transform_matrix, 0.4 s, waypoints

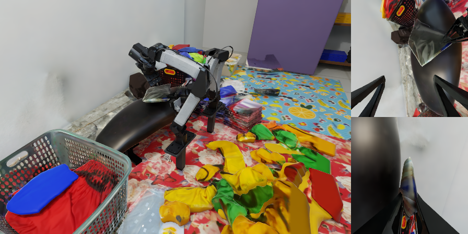R 202 50 350, 96 25 -12, 11 6 99, 22. L 248 160 527, 55 -54 -64, -73 8 -68, 97. Camera -442 953 957, 45 -70 -56, -84 -54 0
right matrix: -0.258 0.107 0.960 0.202 0.966 0.063 0.252 0.050 -0.034 0.992 -0.119 0.350; gripper: 0.022
left matrix: -0.417 -0.727 0.546 0.248 -0.841 0.081 -0.535 0.160 0.345 -0.682 -0.645 0.527; gripper: 0.097

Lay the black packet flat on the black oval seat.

right matrix: -0.367 0.088 0.926 0.189 0.930 0.005 0.369 0.068 0.028 0.996 -0.084 0.347; gripper: 0.004
left matrix: -0.419 -0.726 0.546 0.248 -0.841 0.084 -0.535 0.160 0.342 -0.683 -0.645 0.527; gripper: 0.098
